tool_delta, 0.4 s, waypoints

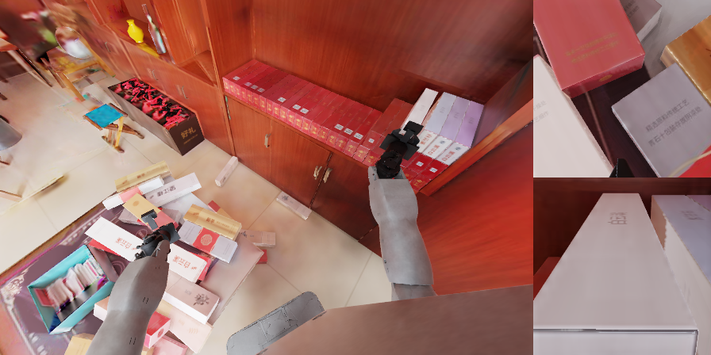R 504 505 545, 61 -5 79, 79 0 -62, 40. L -391 771 270, -33 80 51, 84 -1 55, 0. Base. Head -26 55. Camera 998, 0 82 57, 100 0 0

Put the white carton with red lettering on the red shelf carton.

R491505505499502501460 L500500500500500500500 B500500500 E500500
